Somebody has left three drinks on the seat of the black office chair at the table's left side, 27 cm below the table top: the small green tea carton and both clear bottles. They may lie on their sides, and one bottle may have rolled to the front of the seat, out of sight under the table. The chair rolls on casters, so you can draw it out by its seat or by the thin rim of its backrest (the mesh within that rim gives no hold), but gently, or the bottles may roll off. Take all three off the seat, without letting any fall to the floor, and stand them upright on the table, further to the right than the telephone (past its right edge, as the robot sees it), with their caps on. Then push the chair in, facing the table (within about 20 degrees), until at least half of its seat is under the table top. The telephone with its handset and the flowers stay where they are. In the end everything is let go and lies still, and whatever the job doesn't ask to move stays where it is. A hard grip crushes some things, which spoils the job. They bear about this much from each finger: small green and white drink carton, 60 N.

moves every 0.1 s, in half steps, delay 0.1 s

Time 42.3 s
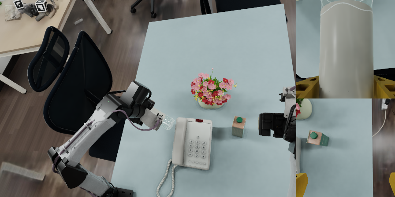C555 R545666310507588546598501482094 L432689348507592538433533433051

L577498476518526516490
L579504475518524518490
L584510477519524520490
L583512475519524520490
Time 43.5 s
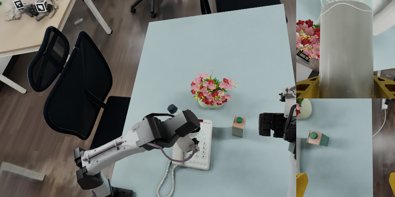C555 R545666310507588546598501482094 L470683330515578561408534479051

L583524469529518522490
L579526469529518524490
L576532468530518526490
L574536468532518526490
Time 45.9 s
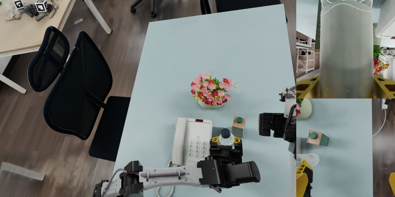C555 R545666310507588546598501482094 L504706317517551585401505516051

L495554491506500513490
L495554491506500515490
L497548490504502514490
L497530494503500508490
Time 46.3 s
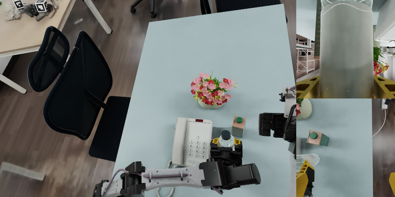C555 R545666310507588546598501482094 L504710316515550585401502516051

L498510498
hold
hold
hold
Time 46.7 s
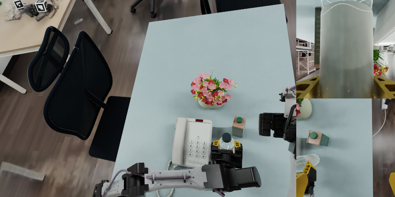C555 R545666310507588546598501482094 L504712315514549586401499517051

hold
L500502500500500500529
L500502500500500500529
L500502502500500500523
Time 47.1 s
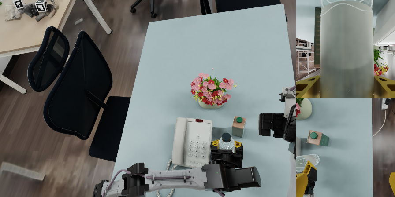C555 R545666310507588546598501482094 L504712315514549586401499517077

L500500500
hold
hold
L502496502
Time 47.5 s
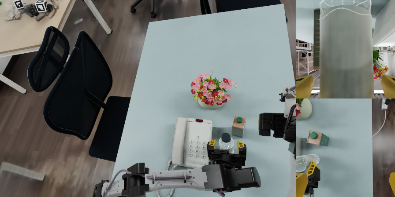C555 R545666310507588546598501482094 L504713315514549586401498517077

L500496502
hold
hold
L500496500
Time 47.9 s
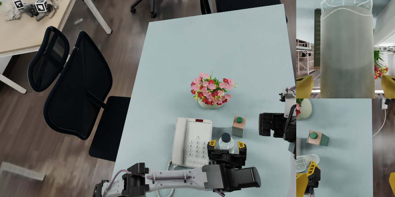C555 R545666310507588546598501482094 L504713315514549586401499517077

L500496500
L500496500
L500496500
L500496500
L500496500
L500496500
L500496500
L500496500
L496464470
L490432443
L475406421496498484500
L468398409493492465500
L441416435488486457500
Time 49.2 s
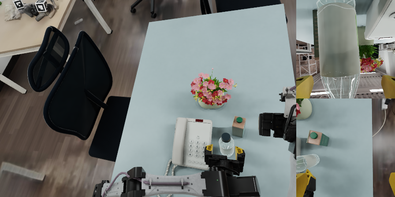C555 R545666310507588546598501482094 L499706305512551585402494518077

L429422467487480449500
L419438495485478449500
L419456511484476452500
L418470517482478456500
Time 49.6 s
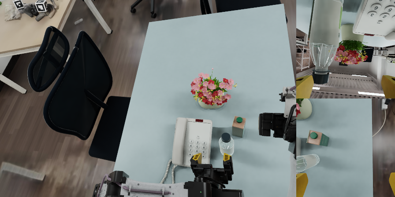C555 R545666310507588546598501482094 L486698301516551584402515509077

L419478525482478456500
L417480531482476458500
L420480533483478460500
L422484533483478460500
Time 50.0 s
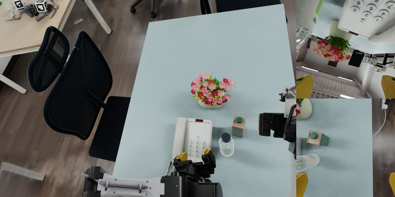C555 R545666310507588546598501482094 L473696305517554583406534497077

L422486533483480460500
L422490533485480460500
L422490535485482462500
L422494535485482464500
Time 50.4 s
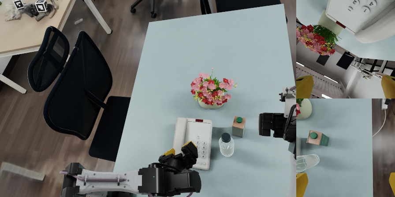C555 R545666310507588546598501482094 L461696310519555581414549487077

L422496535485482464500
L424498532487482463500
L426498532487482463500
L425500530487484463500
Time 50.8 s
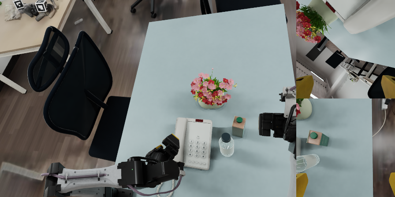C555 R545666310507588546598501482094 L446696317521555581428564475077

L426500532487484461500
L425502530489484463500
L429504528489484463500
L429508528491484463500
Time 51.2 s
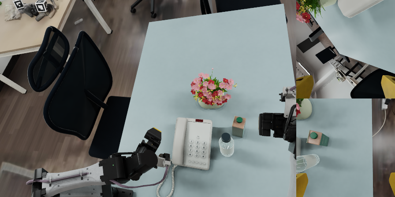C555 R545666310507588546598501482094 L432696324522553582445576465077

L429508528491484463500
L431508525493484463500
L433508525493486463500
L433510525495486462500
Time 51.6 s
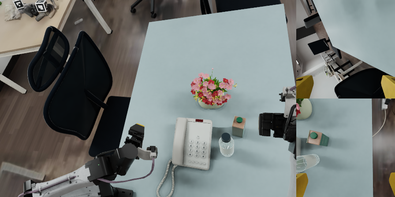C555 R545666310507588546598501482094 L420697329522550584462583460077

L434512523495486462500
L436512521497486462500
L438514520499486462500
L438512518501486460500
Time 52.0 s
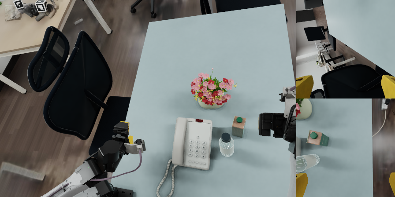C555 R545666310507588546598501482094 L404698335518544588488590458077

L440514516501486460500
L442512516501486460500
L444512516503486459500
L443512514505486459500
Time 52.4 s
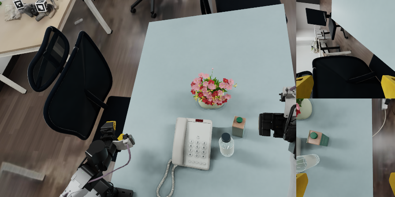C555 R545666310507588546598501482094 L389700339510538592512591461077

L445512511504486457500
L445510509506488457500
L447510509506488457500
L446510507506488457500
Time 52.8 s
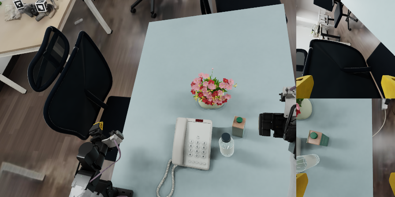C555 R545666310507588546598501482094 L376702341502532595533589470077

L446508505508488457500
L446508503508490457500
L446512501506490455500
L445514499506490455500
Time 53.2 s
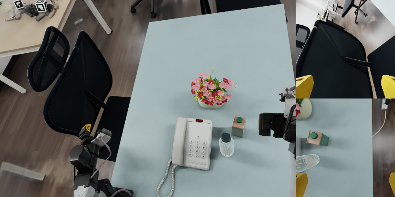C555 R545666310507588546598501482094 L362702342491525596553583483077

L445512497508490455500
L445510495508492455500
L445512493508492455500
L444510491508492455500
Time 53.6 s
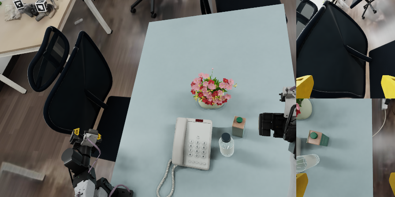C555 R545666310507588546598501482094 L348704341481523596569572496077

L444510489510494454500
L444506489512494456500
L442502490512494456500
L442498491513494458500
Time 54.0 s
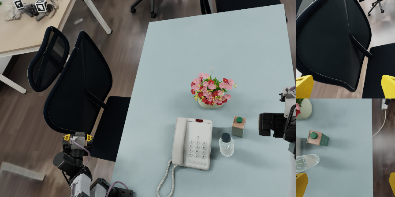C555 R545666310507588546598501482094 L334707338474524594582556508077

L437486494517494461500
L429474497520494465500
L423476498522494465500
L436478500520498469500
